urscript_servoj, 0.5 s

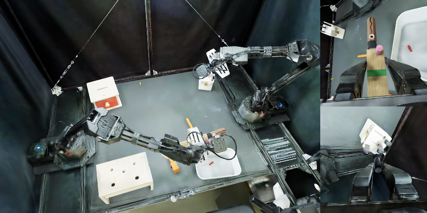R joints -29 -22 36 -31 76 -34, 210 -315 188, 46 -22 -86, 88 27 40, 14. L joints -29 41 -33 49 71 -37, -150 -109 131, 51 -54 -67, -82 -8 -56, 42. Camera -510 150 905, 60 -13 -79, -22 -97 -1
servoj([-0.5097, -0.3894, 0.6264, -0.5425, 1.3283, -0.5925]) # right
rq_move(195) # right
servoj([-0.5123, 0.7195, -0.5742, 0.8526, 1.2355, -0.6454]) # left
rq_move(77) # left

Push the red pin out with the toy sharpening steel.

servoj([-0.5436, -0.3732, 0.6604, -0.5512, 1.2642, -0.6022]) # right
rq_move(255) # right
rq_move(150) # left
